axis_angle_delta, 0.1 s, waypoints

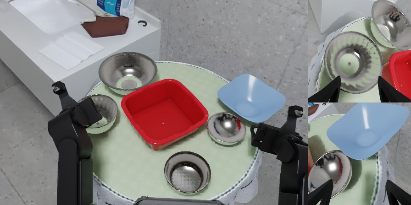R 508 -279 95, 83 15 -53, -2 -95 -30, 73. L 526 235 126, 78 -3 -63, 31 -85 42, 52. Camera -15 26 769, 68 2 -74, 4 -100 1

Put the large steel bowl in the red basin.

right position: 3.1 -2.9 0.0; rotation: 0.78 0.59 -0.20 5.8; gripper: 6.1
left position: 5.0 0.2 0.0; rotation: 0.71 -0.70 0.14 2.6; gripper: 4.3
